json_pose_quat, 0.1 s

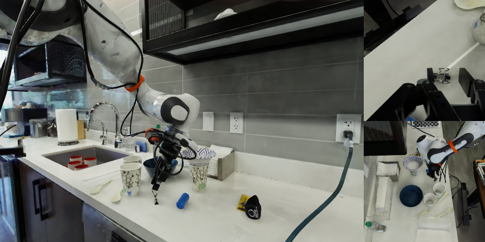R 505 61 69, -36 23 -90, 53 85 0, 40. Camera 113 -433 359, 74 67 -9, 67 -74 -1
{"arm": {"position": [0.505, 0.061, 0.069], "rotation": [0.210, -0.269, -0.938, -0.060], "gripper": 0.040}}

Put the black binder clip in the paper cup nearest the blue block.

{"arm": {"position": [0.505, 0.061, 0.064], "rotation": [0.210, -0.272, -0.937, -0.061], "gripper": 0.033}}
